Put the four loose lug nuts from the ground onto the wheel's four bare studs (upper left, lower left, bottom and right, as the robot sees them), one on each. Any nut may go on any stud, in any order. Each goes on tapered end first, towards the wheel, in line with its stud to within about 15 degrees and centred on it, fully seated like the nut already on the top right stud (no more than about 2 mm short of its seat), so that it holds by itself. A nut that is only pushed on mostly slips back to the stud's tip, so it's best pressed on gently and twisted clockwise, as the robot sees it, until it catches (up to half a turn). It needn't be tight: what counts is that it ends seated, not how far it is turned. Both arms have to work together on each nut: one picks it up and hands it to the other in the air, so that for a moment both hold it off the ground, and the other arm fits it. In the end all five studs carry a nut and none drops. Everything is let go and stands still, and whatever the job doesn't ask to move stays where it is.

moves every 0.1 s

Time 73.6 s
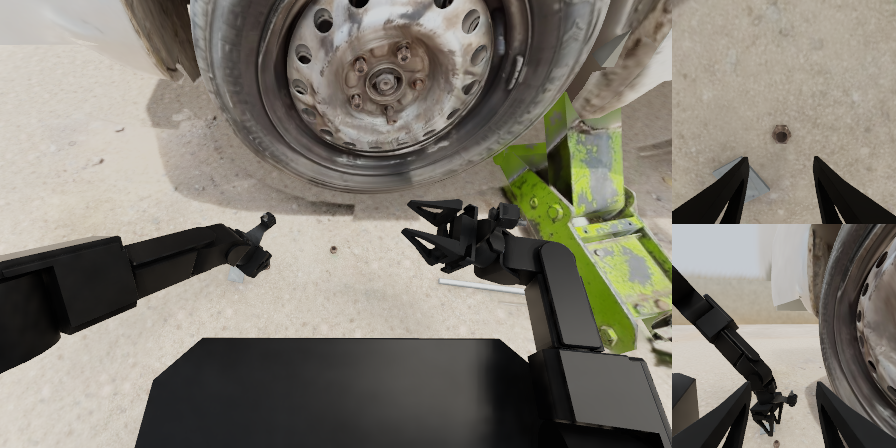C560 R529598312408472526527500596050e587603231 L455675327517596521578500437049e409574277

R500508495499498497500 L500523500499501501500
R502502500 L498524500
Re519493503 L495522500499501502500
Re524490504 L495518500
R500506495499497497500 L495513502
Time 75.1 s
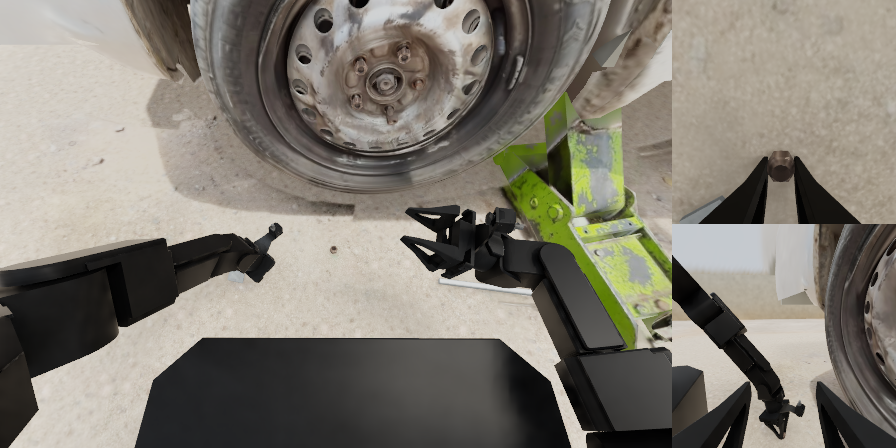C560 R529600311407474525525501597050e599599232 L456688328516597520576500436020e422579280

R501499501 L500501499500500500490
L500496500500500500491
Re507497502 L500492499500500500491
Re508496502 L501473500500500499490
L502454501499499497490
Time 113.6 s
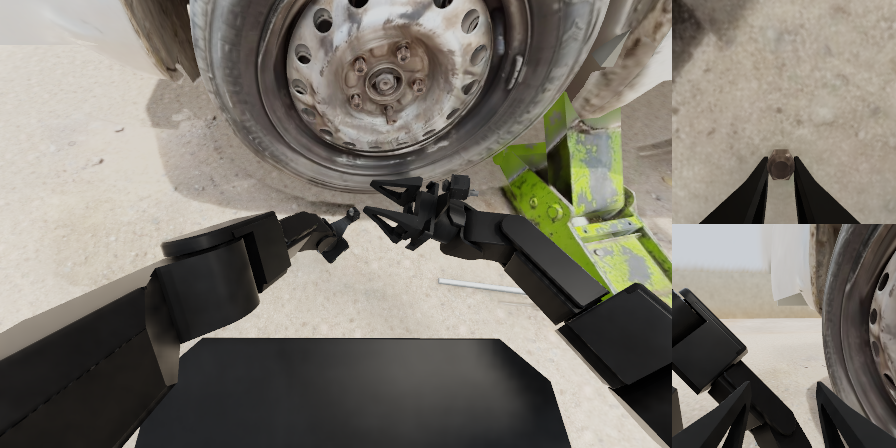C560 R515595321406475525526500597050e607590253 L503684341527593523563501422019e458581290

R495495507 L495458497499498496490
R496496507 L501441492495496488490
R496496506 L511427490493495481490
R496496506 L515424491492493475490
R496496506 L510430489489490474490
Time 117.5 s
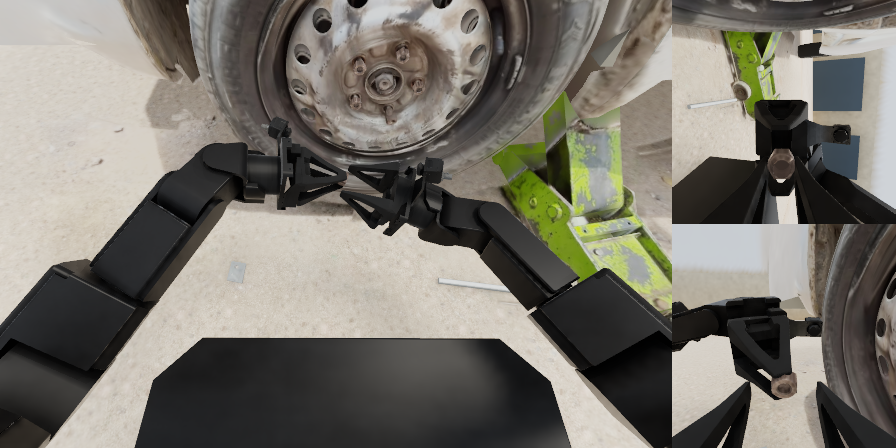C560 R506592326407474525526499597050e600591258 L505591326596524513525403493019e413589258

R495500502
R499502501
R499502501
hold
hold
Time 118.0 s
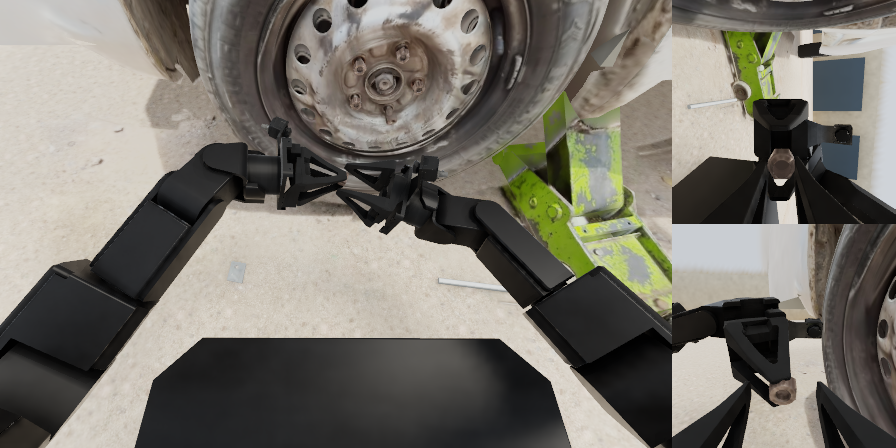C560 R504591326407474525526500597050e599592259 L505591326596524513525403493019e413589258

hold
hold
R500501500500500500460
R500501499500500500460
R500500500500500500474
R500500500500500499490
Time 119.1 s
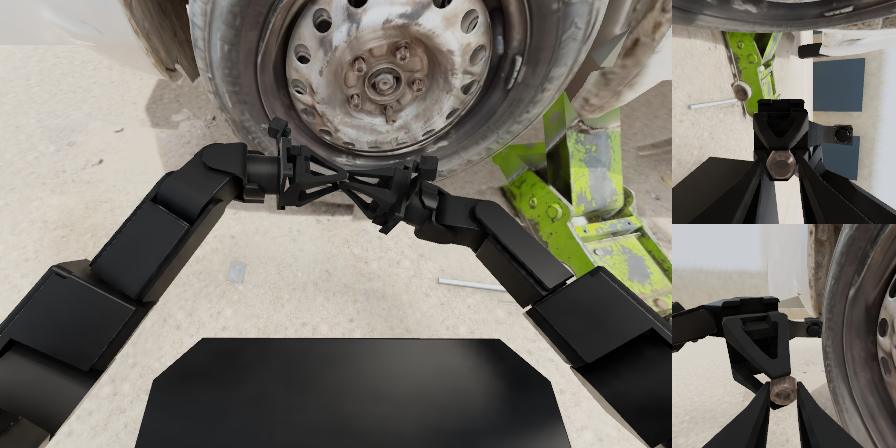C560 R504592327407474525526500596020e599592259 L505592326596524513525403493036e412588258

R502500499 L499501500500500500523
R504501498 L497500501500500500505
R514504498504503499490 L482498502
R525508497508506497490 L466496503
R523510500515513492490 L458510488
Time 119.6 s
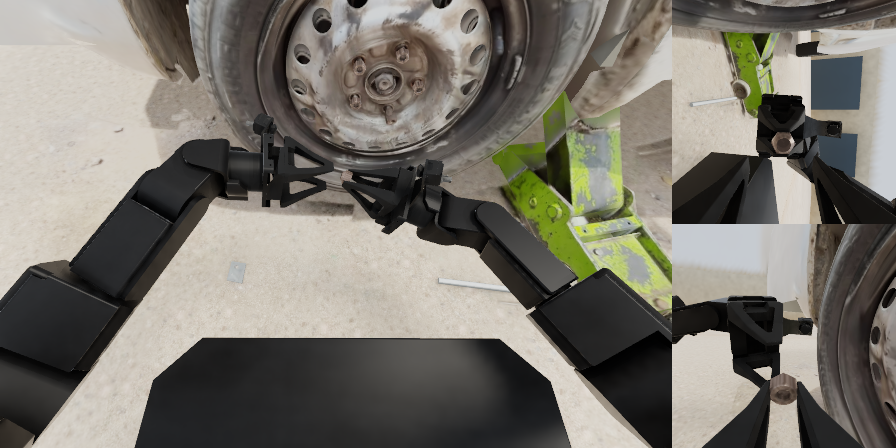C560 R507592327408474528532489594020e600592257 L497590326596523513524403492049e408587255

R520510506521520489490 L462523469
R513502505525521489490 L478531457
R510500506528522486490 L487526462
R510499506528522485490 L495511481
R506500506526522484490 L497503495
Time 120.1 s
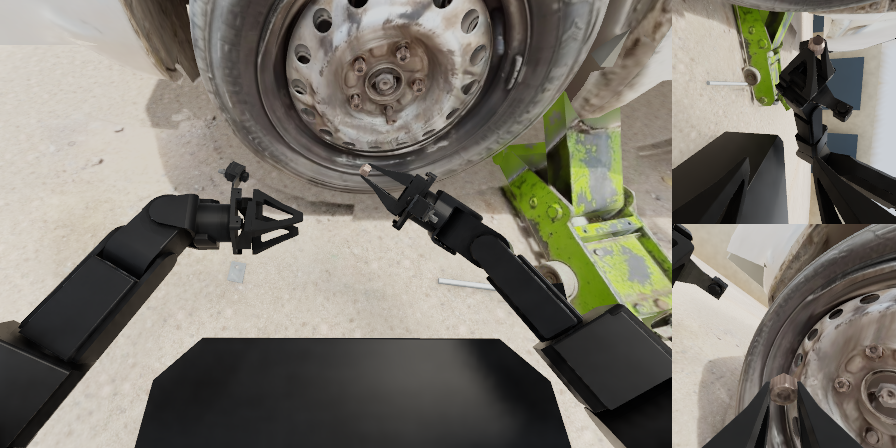C560 R514595335418479554552434554020e600595247 L488600310596524512524403495049e400585239

R505501506524522481490
R506502507523522480490 L500499502
R506503506522521478490 L499500503
R505507507519521476490 L499500503
R504510506517520474490
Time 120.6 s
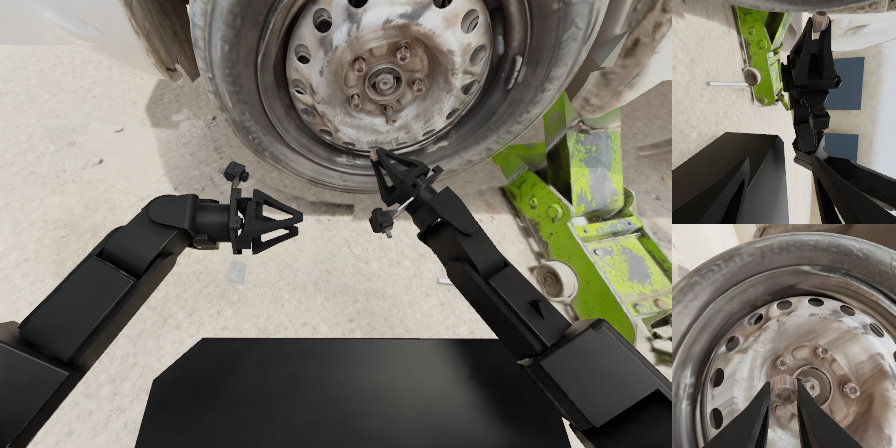C560 R519594341436482575529404501020e596598244 L488600310596524512524403494049e400585238

R505510507516519472490
R505509508514518471490
R506507510513519470490
R505501511513518468490
R504495512512517468490
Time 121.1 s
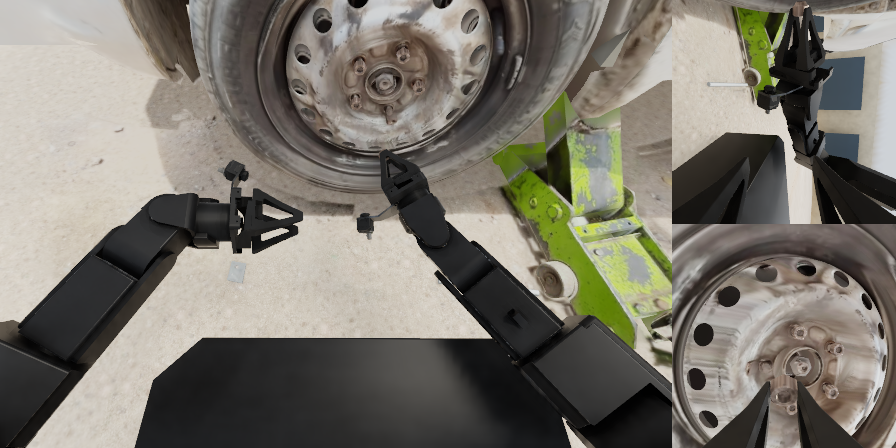C560 R525600348463492592457413475020e595597248 L488600311596524513525403494049e400585239

R502492511511516467490
R501494511509515466490
R499494511506514466490
R500495511504514466490
R498495510503512469490e495483543
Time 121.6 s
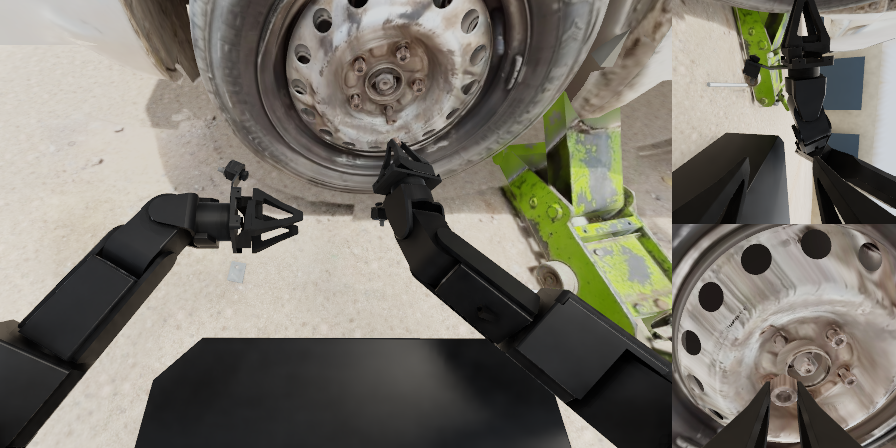C560 R529599354488497599410459488020e592595258 L488600311596524513525403494049e400585239

R498498510501510471490e496477549
R498498512500505478490
R504503513499504486490
R505508514499503492490e500485522
R503505518500501497490e501483523
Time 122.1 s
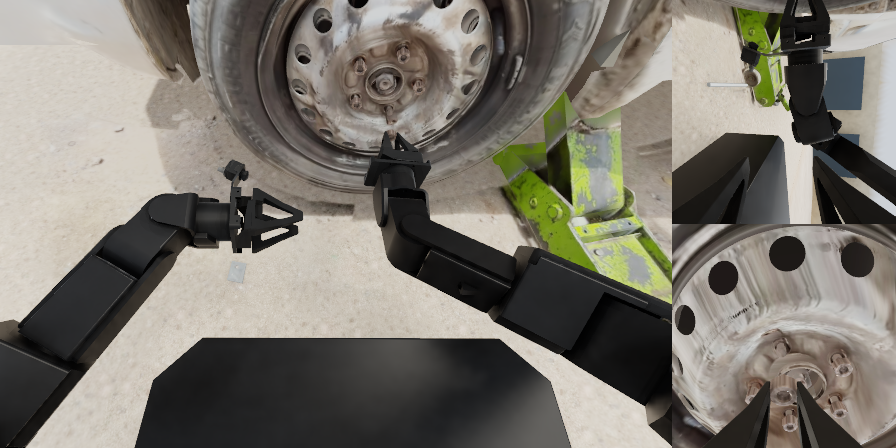C560 R528599359499501600401488499020e589587275 L488600311596524513525403494049e400585239

R504497519502500497490
R506500515
R507506507
R506505504e504488512
R504501502e504488512
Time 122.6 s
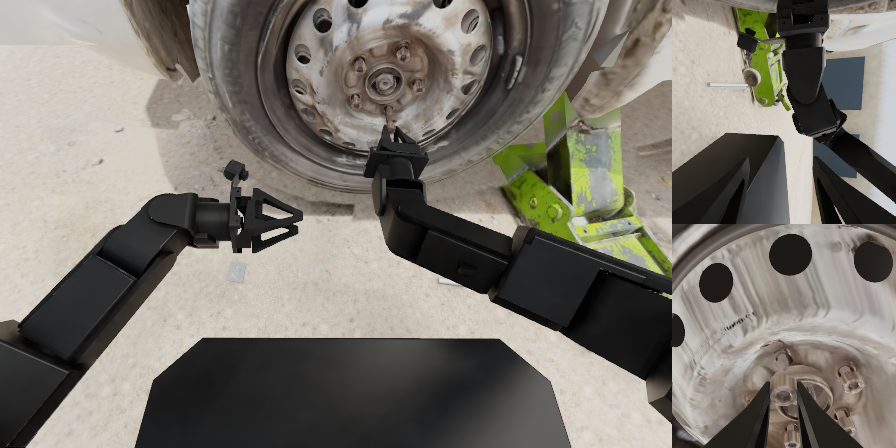C560 R528600364500501600401487500020e589583281 L488600311596524513525403494049e400585239

R502494503502499497490
R508501501
R510502501
R508504500
R505503500
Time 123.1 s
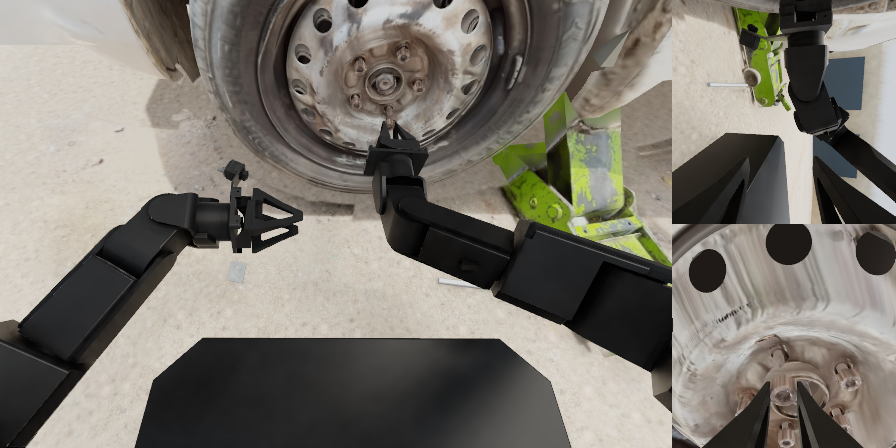C560 R527598365498499600400490498020e589581283 L488600311596524513525403494049e400585239

R502501500
hold
hold
R501502500
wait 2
R502501502
R503502505
R503501507
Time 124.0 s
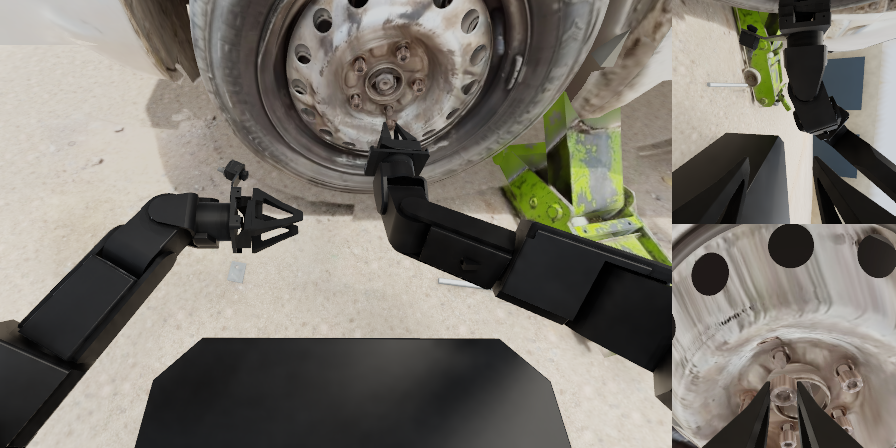C560 R528599365497499600401490497020e590580283 L488600311596524513525403494049e400585239

R505500509e501490511
R504498511e500488513
R501492513504499497490
R499497511
R498502509
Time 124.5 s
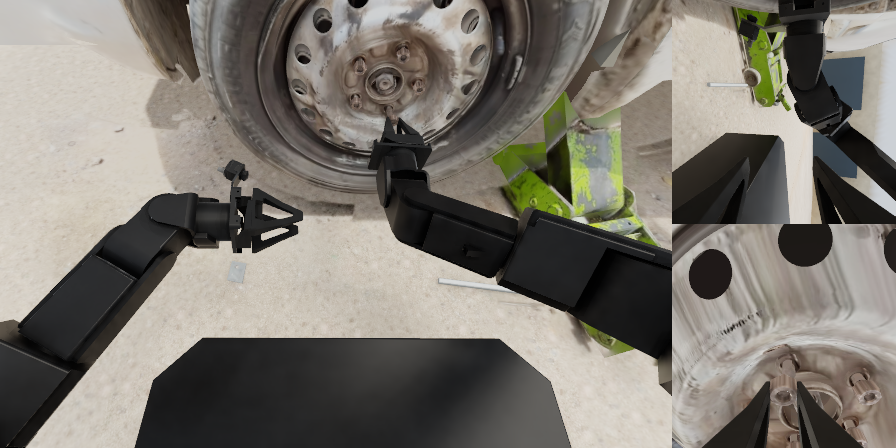C560 R529599369498499600401489498020e590577286 L488600311596524513525403494049e400585239

R498499508
R500497508
R500494507
R500494507
R499494507
R499494507
R499494507
R499494507
R499494507
R499494507
R500494507
R500494507
R499494507
R499494507
R499494502
R499494497
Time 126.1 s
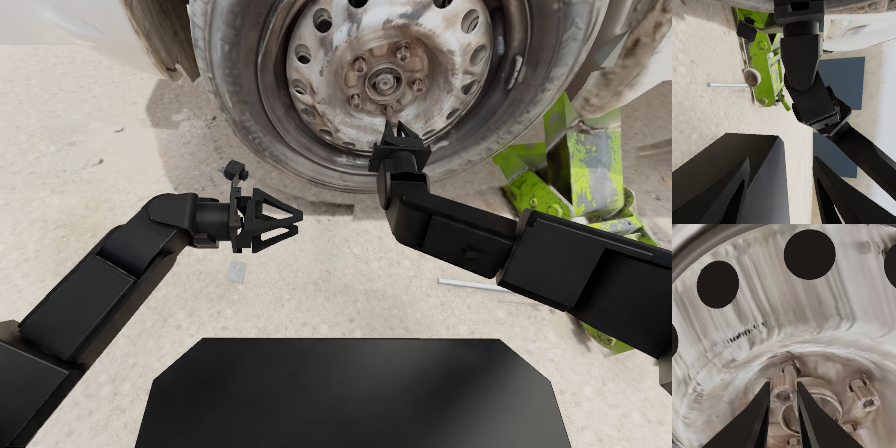C560 R530601369498500600400491498020e590578285 L488600311596524513525403494049e400585239

R496494485
R494496473
R493500475
R492507481e502503497
R493503498e497497505
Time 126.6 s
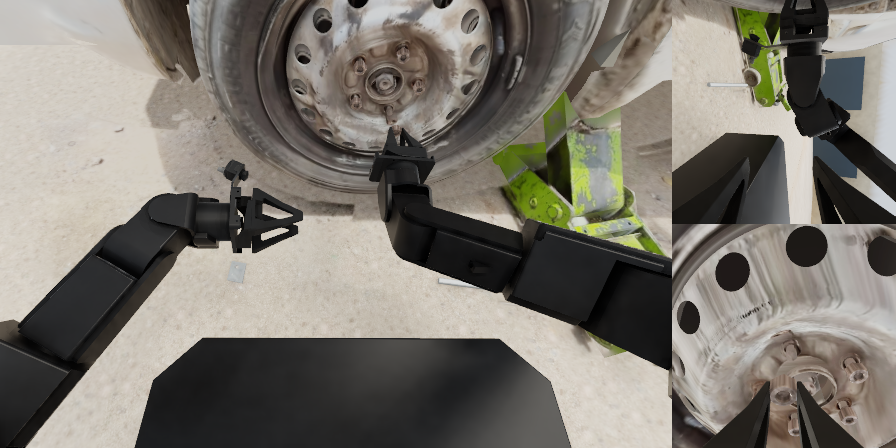C560 R530600361499499600400490499020e592579284 L488600311596524513525403494049e400585239

R494500510
R498494515
R498495513
R496498506
R496498504
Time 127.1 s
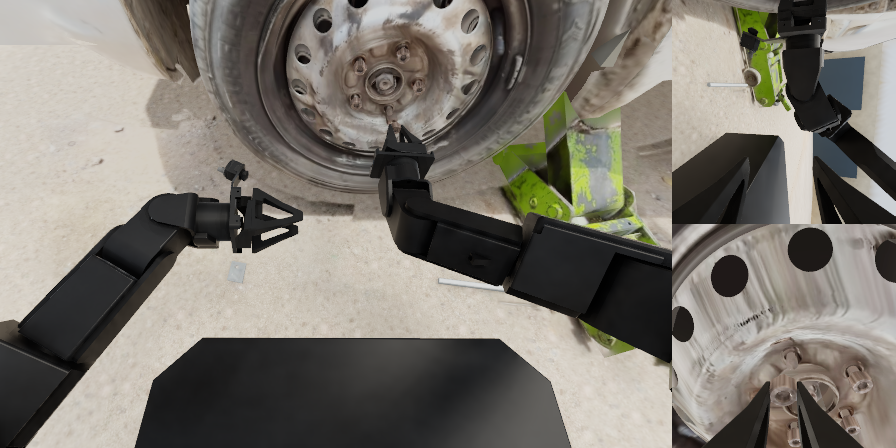C560 R530600365499498600400491499020e592577285 L488600311596524513525403494049e400585239

R495497503
R495497503
R495497503
R495497503
R495497502
R495498501
R495500500
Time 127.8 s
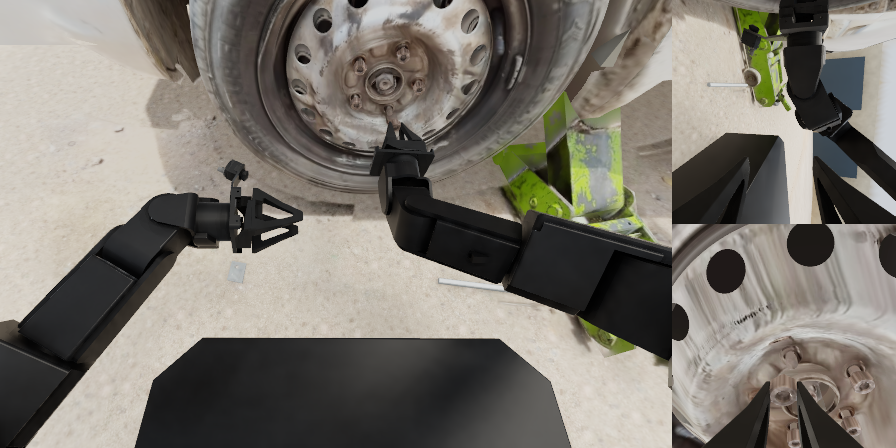C560 R530599365499498600400491499020e591577286 L488600311596524513525403494049e400585239

R496500500
hold
hold
hold
R499500502
R499501504
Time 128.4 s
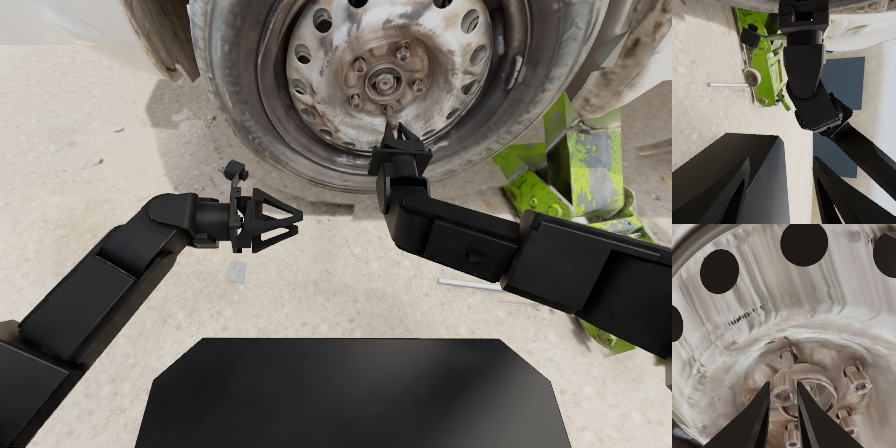C560 R529599366498498600400491498020e591577286 L488600311596524513525403494049e400585239

R498500506
R499501506
R500500506
R500501507
R500501505
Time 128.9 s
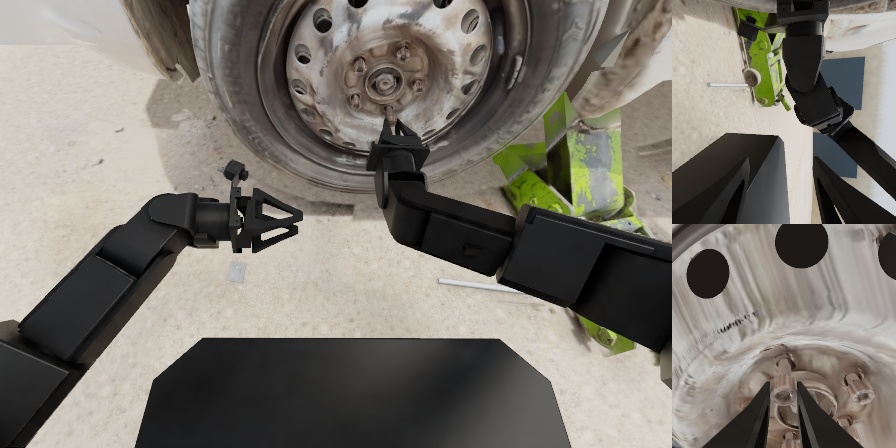C560 R529599369498498600400491498020e590576287 L488600311596524513525403494049e400585239

R500500505
R500500506
R501500506
R503501506
R502503503
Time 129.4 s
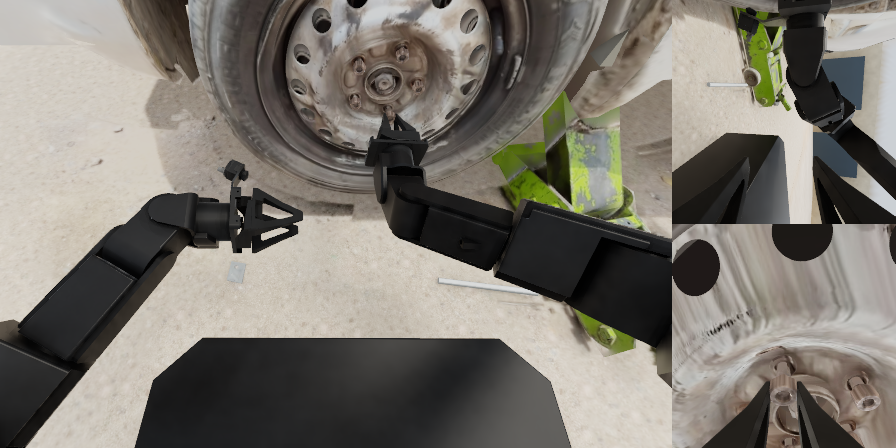C560 R528598371497497600400491497020e589575288 L488600311596524513525403494049e400585239

R502504500
R502503499
R502503499
R502503499
R502503499
R501503499
R501502500
R501502500
R501502500
R501502499
R501502499
R501502500
R501502499
R501502499
R501502499
R500502499
R500501502500500500504
R500500505
R500500507500500508500
R500499508500500516500
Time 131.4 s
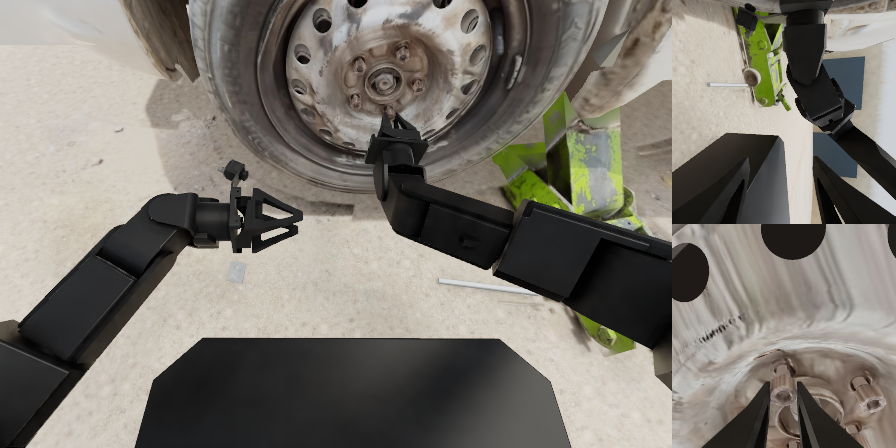C560 R528598372497497600402483497020e589576287 L488600311596524513525403493049e400585239

R500500506499501519500
R501500506499501518500
R502500506500501518500
R502500505500501519500
R501500505499501519500
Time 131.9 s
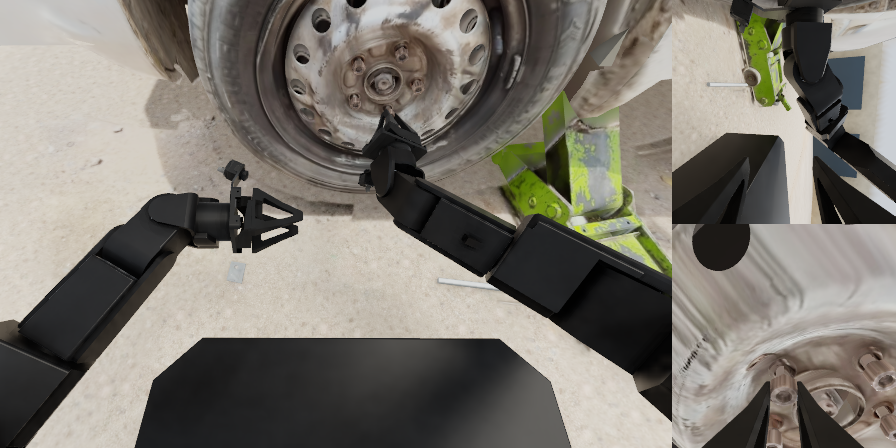C560 R528598372498497600414450497020e588583281 L488600311596524513525403493049e400585239

R501500504499500518500
R501500504500500518500
R501500504500501518500
R501500503499501518500
R500499503500500519500
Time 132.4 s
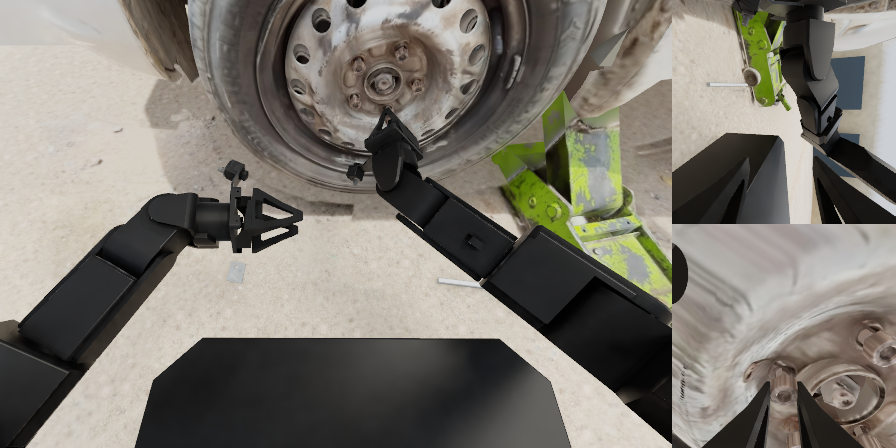C560 R528598373498497600436423497020e587588275 L488600311596524513525403494049e400585239

R501499502500500519500
R500499502500501518500
R500499502500501518500
R499499502500500519500
R500499502500500519500
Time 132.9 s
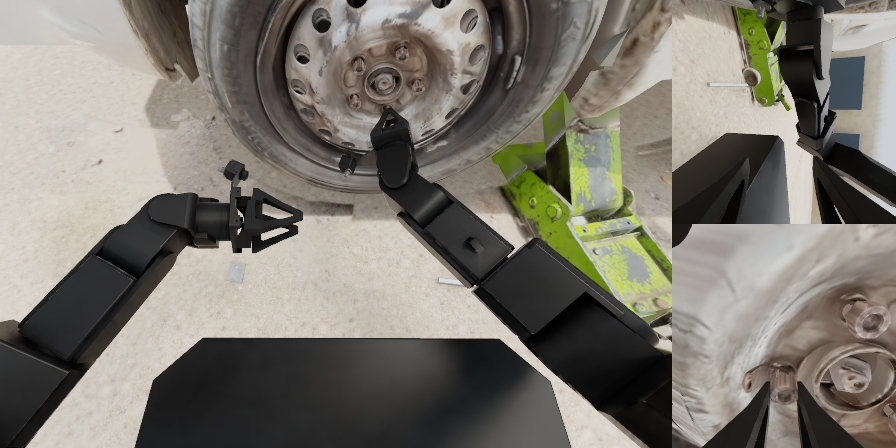C560 R528598373498498600466406497020e584592270 L488600311596524513525403493049e400585239

R500499502500500519500
R499499502500500518500
R499499502500500518500
R499499502500500519500
R499499502500500519500
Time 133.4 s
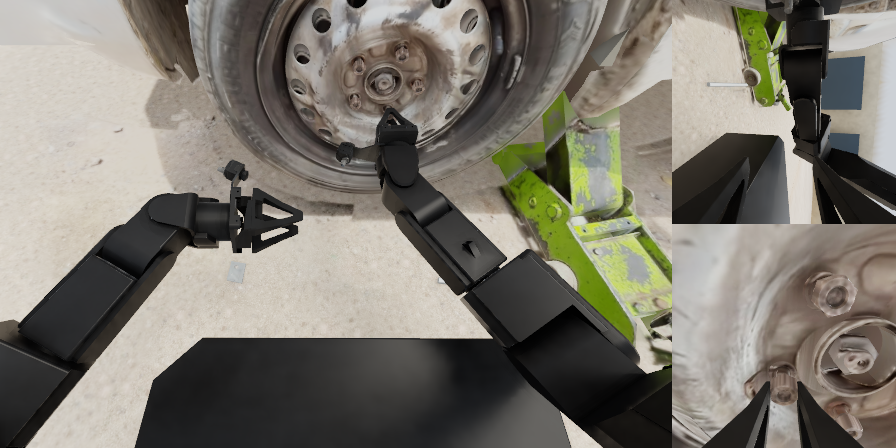C560 R528598373498498600501400498020e580596266 L488600311596524513525403493049e400585239

R499499502500501519500
R499498502500501518500
R499498502500500518500
R500498502500500519500
R499498502501500519500
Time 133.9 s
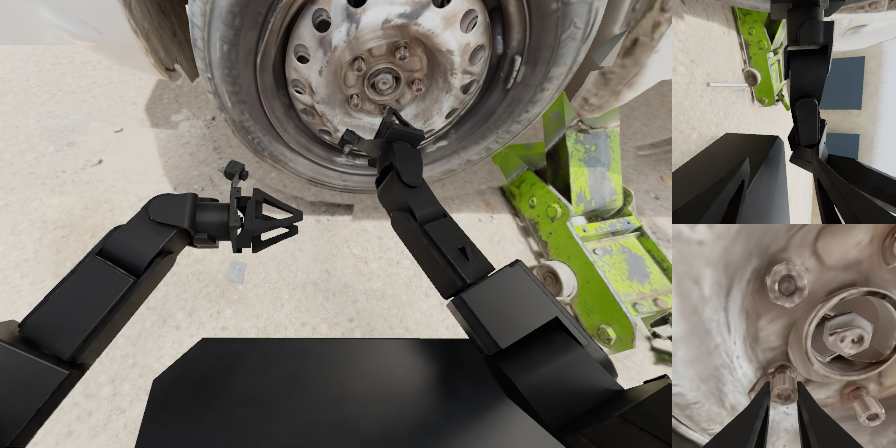C560 R528598373498498600535406499020e574599262 L488600311596524513525403493049e400585239

R499498502501501519500
R499498502500501519500
R499498501500500519500
R499497501500500519500e492502499
R499497501500500519500e492502499
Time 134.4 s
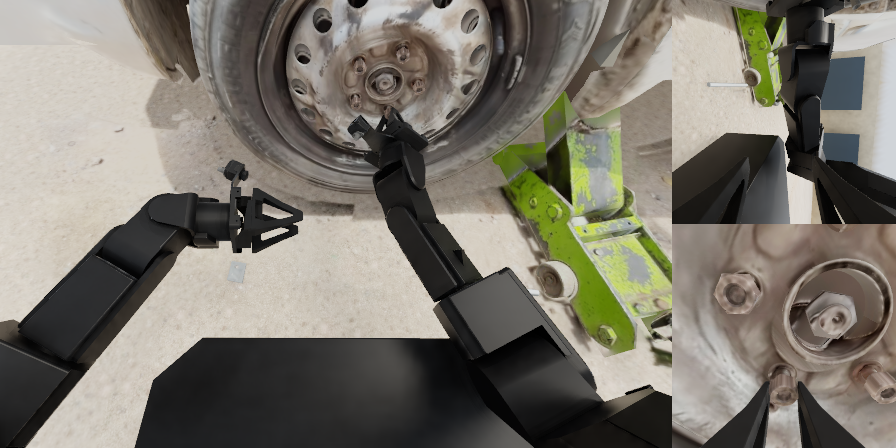C560 R528599373498498600565424500021e569601259 L488600311596524513525403493049e400585239

R498497501501500518500
R498497501500501520500
R498497501500501520500
R499496501501500519504
R499496498501500511500e500501500
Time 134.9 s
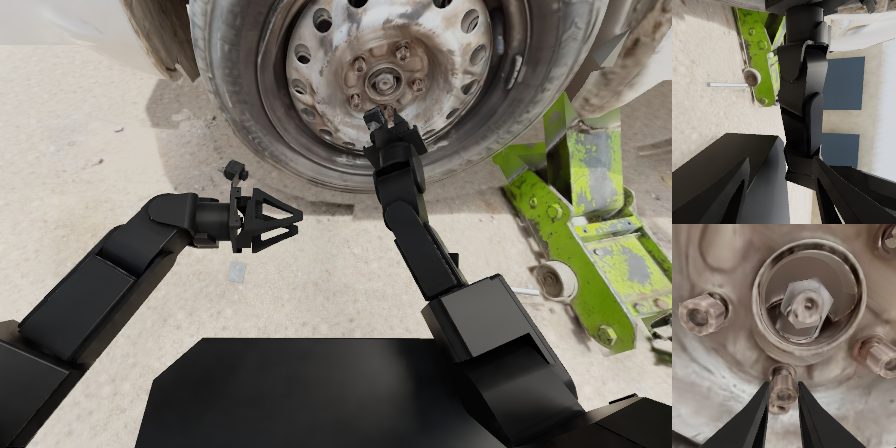C560 R528599373499498600586449500022e564602257 L488600311596524513525403494049e400585239

R499496495500501503500e506500500
R499495493
R497497493
R497497493
R497497493
R497497493
R497497493
R497497493
R497497493
R497497493
R497497493
R497497493
R497497493
R497497493
R497497493
R497497493
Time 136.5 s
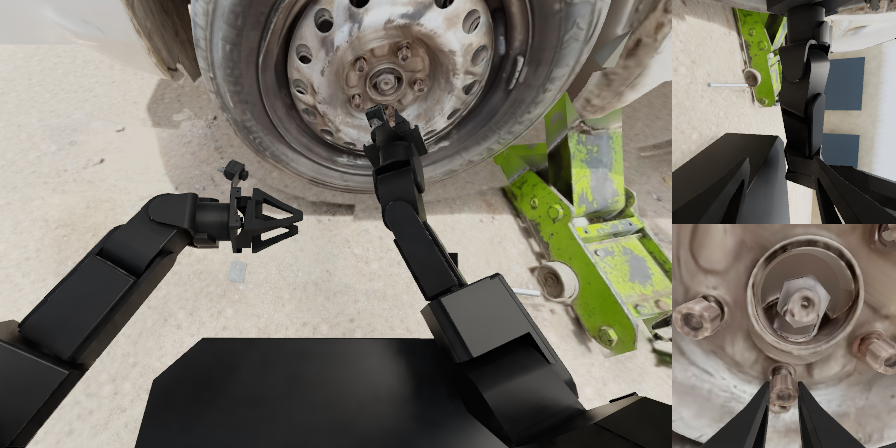C560 R529599373501500600587451499021e564602257 L488600311596524513525403493049e400585239

R497497494502499499529
R497498495502499499529
R497498497501498499519
R501494501
R503491486
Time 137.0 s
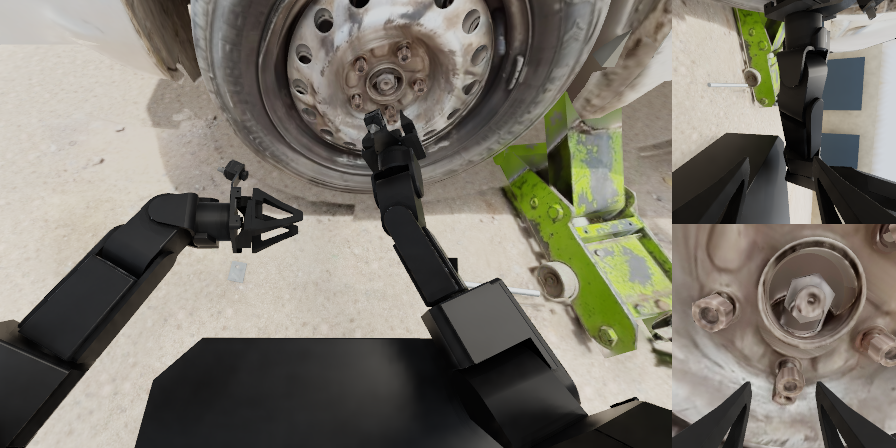C560 R528599370500500600587451500049e566603254 L488600311596524513525403493049e400585239

R504490472e518505482
R510476450e529507464
R516461439502498499500
R520441447506499501500
R518437460507498501500
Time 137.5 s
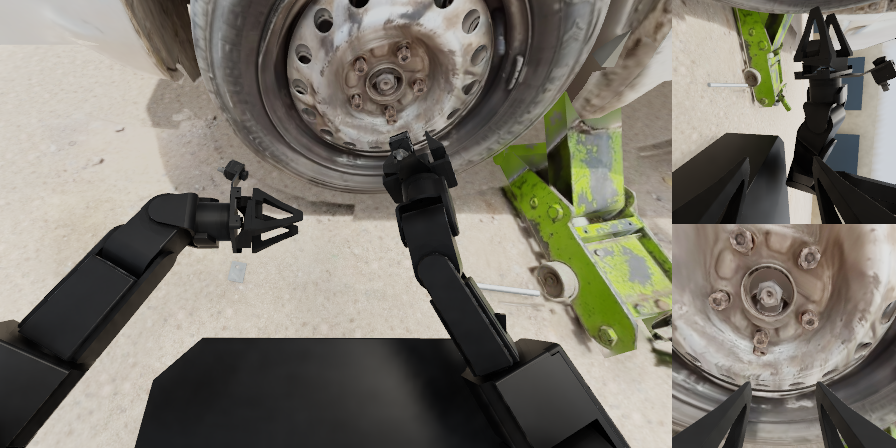C560 R535592349500504600587451502049e577605238 L488600311596524513525403493049e400585239

R512450480507498501500
R508468490505499501500
R503491497
R502496499
R502496500
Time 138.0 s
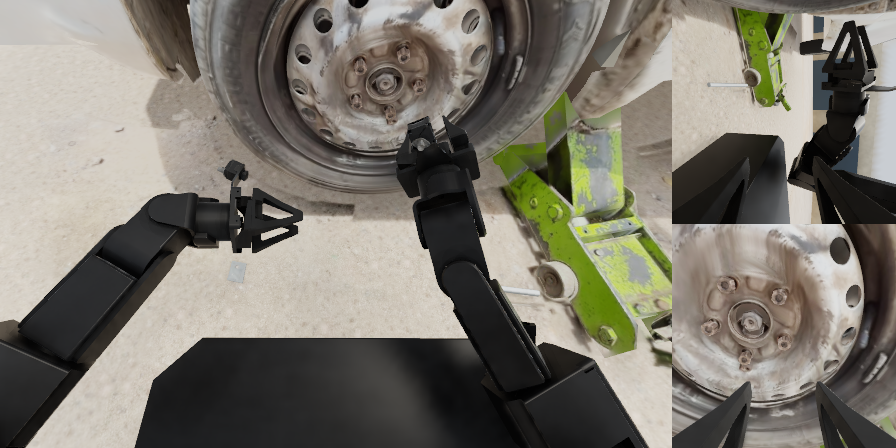C560 R537579343498499600587452501049e582605236 L488600311596524513525403493049e400585239

R502496500
R502496500
R501497500
R501498501
hold
hold
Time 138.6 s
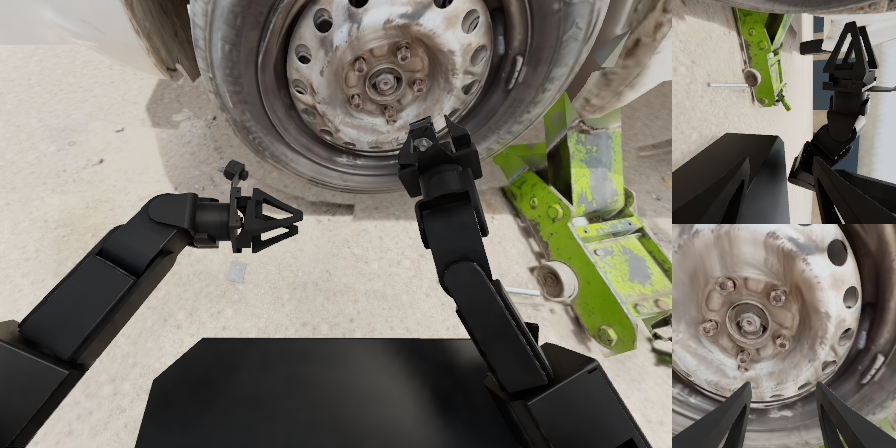C560 R538579343498499600587451501049e582604236 L488600311596524513525403493049e400585239

hold
hold
hold
hold
hold
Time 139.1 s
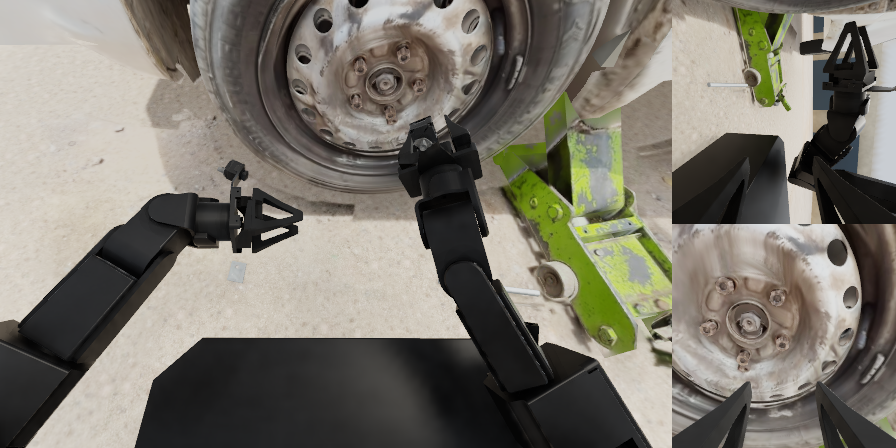C560 R538579343498499600587451501049e582604236 L488600311596524513525403493049e400585239

hold
hold
hold
hold
hold
